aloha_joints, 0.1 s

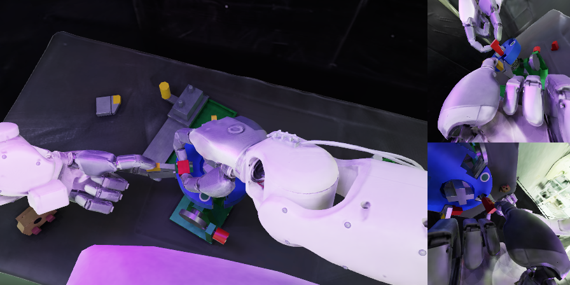R joints 124 -28 -34 115 -52 -8 -21, 360 93 252, -17 48 -86, -95 -32 1, 19, tips -42 -80 197, -39 -106 197, -21 -75 99, -2 -79 92, 15 -87 82. L joints 119 -78 -53 115 25 8 -30, 350 155 199, 6 -100 0, -1 0 -100, 57, tips -53 65 200, -53 135 201, -20 75 102, 0 77 96, 19 83 84. Camera 187 3 796, 38 9 -92, 24 -97 0
[2.080, -1.360, -0.917, 2.004, 0.431, 0.142, -0.517, 0.59, -0.053, 0.065, 0.200, -0.053, 0.135, 0.201, -0.020, 0.075, 0.102, 0.000, 0.077, 0.096, 0.019, 0.083, 0.084, 2.162, -0.489, -0.596, 2.010, -0.901, -0.139, -0.365, 0.20, -0.042, -0.080, 0.197, -0.039, -0.106, 0.197, -0.021, -0.075, 0.099, -0.002, -0.079, 0.092, 0.015, -0.087, 0.082]

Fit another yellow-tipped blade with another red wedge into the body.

[2.077, -1.349, -0.915, 2.005, 0.437, 0.137, -0.509, 0.14, -0.053, 0.065, 0.200, -0.053, 0.135, 0.201, -0.020, 0.075, 0.102, 0.000, 0.077, 0.095, 0.019, 0.083, 0.084, 2.162, -0.489, -0.596, 2.010, -0.901, -0.139, -0.365, 0.00, -0.043, -0.079, 0.197, -0.039, -0.106, 0.197, -0.021, -0.075, 0.099, -0.002, -0.079, 0.093, 0.015, -0.087, 0.082]
